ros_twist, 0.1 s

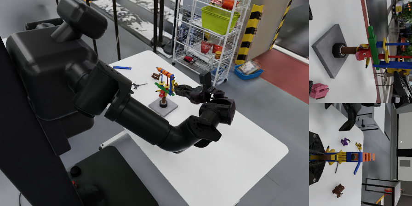R 471 -60 191, -12 95 -28, 99 12 0, 8. L 331 97 75, 82 -48 -32, -50 -86 0, 94. Camera -163 -689 924, 45 57 -69, 79 -61 1

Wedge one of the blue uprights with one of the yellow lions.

right_twist: {linear: {x: 0.000, y: -0.003, z: -0.013}, angular: {x: 0.00, y: 0.00, z: 0.00}}
right_gripper: {position: 0.000}
left_twist: {linear: {x: 0.000, y: 0.000, z: 0.000}, angular: {x: 0.00, y: 0.00, z: 0.00}}
left_gripper: {position: 0.093}
